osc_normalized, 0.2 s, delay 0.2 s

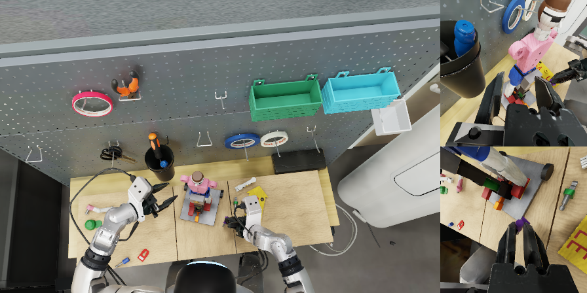R 249 -32 144, 38 62 -69, 30 -78 -54, 9. L 292 143 303, 60 -68 -42, -74 -67 2, 40. Camera 75 -10 1257, 36 2 -93, 8 -100 1

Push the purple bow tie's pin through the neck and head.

[-0.033, 0.067, 0.144, -0.068, -0.307, 0.265, 1.00, -0.001, -0.002, 0.001, 0.000, 0.005, 0.002, 0.00]
